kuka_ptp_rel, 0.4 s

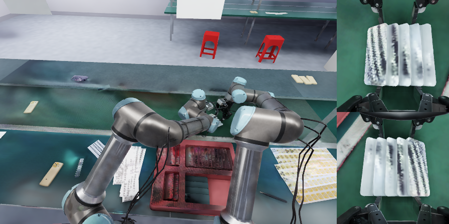R joints 79 -41 63 -102 -79 50, 759 -257 27, -13 22 -97, 88 48 -1, 61. L joints 50 -43 74 -134 -95 -158, 689 -128 19, 11 -21 -97, -88 -47 0, 62. Camera -69 62 895, 70 5 -71, 7 -100 1

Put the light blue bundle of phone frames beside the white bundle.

R: PTP_REL {A1 0.00, A2 -1.16, A3 -1.69, A4 2.82, A5 0.00, A6 0.00}
L: PTP_REL {A1 0.00, A2 -1.62, A3 -1.05, A4 2.63, A5 0.00, A6 0.00}
L: GRIP(61.2)
